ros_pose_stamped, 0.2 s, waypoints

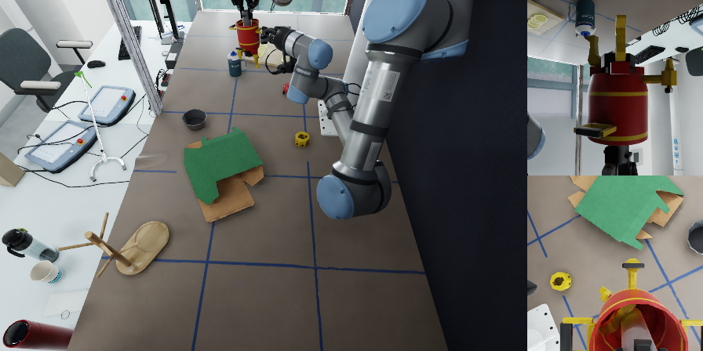R 493 -4 510, -8 12 -99, 88 -45 -13, 33. L 419 103 508, 56 -81 -18, 82 57 0, 0. Camera 397 1103 1008, 1 -57 -82, -100 -3 1
right_pose: {position: {x: 0.4926, y: -0.0042, z: 0.5100}, orientation: {x: -0.851, y: -0.520, z: 0.003, w: 0.074}}
right_gripper: {position: 0.0332}
left_pose: {position: {x: 0.4190, y: 0.1027, z: 0.5076}, orientation: {x: 0.357, y: 0.679, z: -0.298, w: 0.568}}
left_gripper: {position: 0.0001}

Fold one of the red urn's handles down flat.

right_pose: {position: {x: 0.4948, y: -0.0083, z: 0.5078}, orientation: {x: -0.940, y: -0.332, z: 0.022, w: 0.080}}
right_gripper: {position: 0.0003}
left_pose: {position: {x: 0.4189, y: 0.1027, z: 0.5080}, orientation: {x: 0.357, y: 0.678, z: -0.298, w: 0.569}}
left_gripper: {position: 0.0000}
